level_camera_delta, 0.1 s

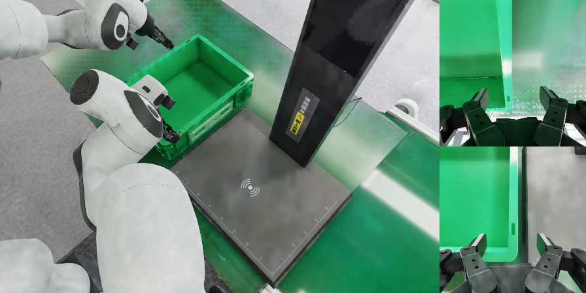R -146 698 441, 29 91 31, 71 1 -71, 68. L -192 697 793, 35 86 37, -71 -1 71, 68. Camera 871, 0 88 48, 100 0 0

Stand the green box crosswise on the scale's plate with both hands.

R500504503500500498500 L501504501499500500499
